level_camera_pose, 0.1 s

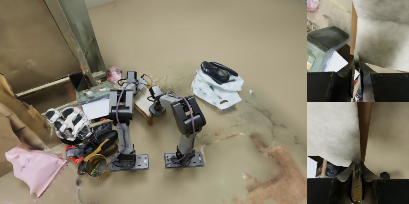R 3 961 482, -10 96 26, 68 26 -69, 9. L -157 954 617, -8 87 48, 72 38 -58, 9. Camera 1157, 1 86 51, 100 -1 0
R501740370490596526568526431009 L461739404492587548572538442009

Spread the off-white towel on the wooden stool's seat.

R499739370487595529567530432000 L459739404492587549571539442000
